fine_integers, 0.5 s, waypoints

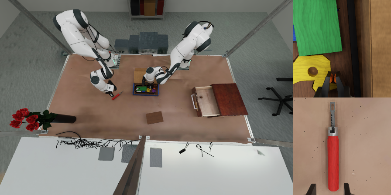R 515 -393 113, 0 0 -100, 73 69 0, 39. L 375 61 46, -1 2 -100, -100 7 1, 29. Camera 854 35 1063, -31 -2 -95, -2 100 -1
51491,-39343,11323,-12406,-28840,20,3862,37451,6120,4561,-21366,22981,281,2911

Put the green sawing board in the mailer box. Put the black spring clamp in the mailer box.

51469,-39333,11310,-12412,-28838,31,3819,38013,5216,3569,-21609,22783,-7,4293
